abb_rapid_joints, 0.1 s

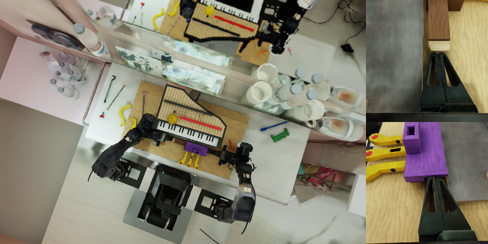R joints 10 110 -66 24 70 -66, 304 -116 105, -6 94 -34, 100 6 -2, 0. L joints -19 102 -55 9 -51 52, 289 100 85, 6 -86 -51, -100 -7 1, 0. Camera 329 46 1296, 6 2 -100, 36 -93 0
T_ROB_R: MoveAbsJ [9.6,109.7,-65.8,23.7,70.1,-66.3], vmax, fine, tool0;
T_ROB_R: g_MoveTo 0.0;
T_ROB_L: MoveAbsJ [-18.6,102.5,-54.6,8.6,-51.2,52.4], vmax, fine, tool0;
T_ROB_L: g_MoveTo 0.0;

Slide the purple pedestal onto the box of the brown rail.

T_ROB_R: MoveAbsJ [11.3,108.9,-65.2,21.6,69.4,-64.6], vmax, fine, tool0;
